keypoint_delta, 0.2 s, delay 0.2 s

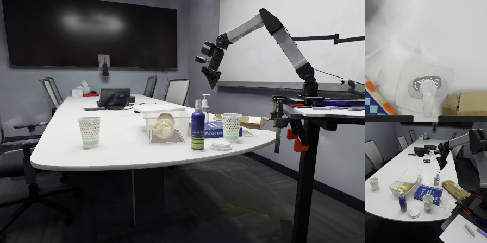R 168 44 1305, -34 92 20, 51 0 86, 0. Camera 265, 0 18 98, 100 0 0

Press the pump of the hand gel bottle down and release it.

R459511526499501501499500501
